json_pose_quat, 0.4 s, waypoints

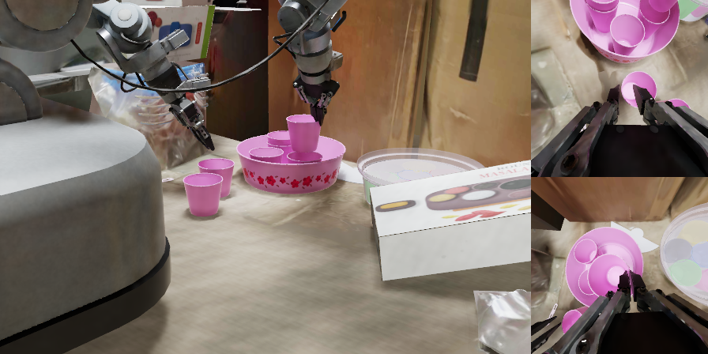R 534 -70 157, 46 24 -86, 23 -96 -14, 5. L 372 106 104, 43 -29 -86, -34 -93 14, 24. Camera -413 -821 451, 68 66 -33, 69 -72 0
{"right": {"position": [0.534, -0.070, 0.157], "rotation": [0.098, -0.959, -0.095, -0.247], "gripper": 0.005}, "left": {"position": [0.372, 0.106, 0.104], "rotation": [0.112, 0.951, -0.152, 0.243], "gripper": 0.024}}

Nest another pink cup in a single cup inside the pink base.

{"right": {"position": [0.536, -0.070, 0.139], "rotation": [0.099, -0.958, -0.096, -0.250], "gripper": 0.000}, "left": {"position": [0.372, 0.107, 0.090], "rotation": [0.112, 0.952, -0.152, 0.243]}}
